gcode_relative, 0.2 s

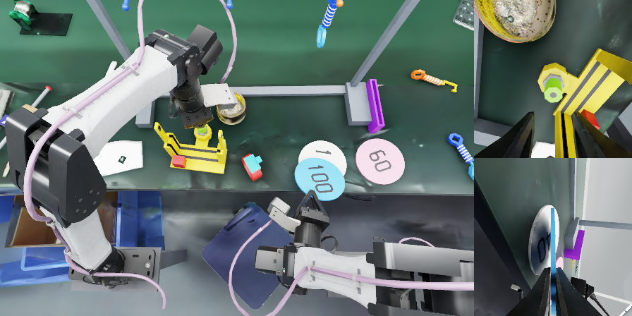R 169 -167 53, 91 -22 -35, 34 -10 94, 4. L 348 115 108, 2 -1 -100, -93 -37 -1, 34. Camera 55 3 715, 30 2 -95, 2 -100 -2

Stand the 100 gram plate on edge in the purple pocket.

T1 G91 G1 X1.1 Y-0.1 Z24.4 A1.1 B1.4 C-0.7 S0.0
T2 G91 G1 X0.0 Y0.0 Z0.0 A0.0 B0.0 C0.0 S35.1
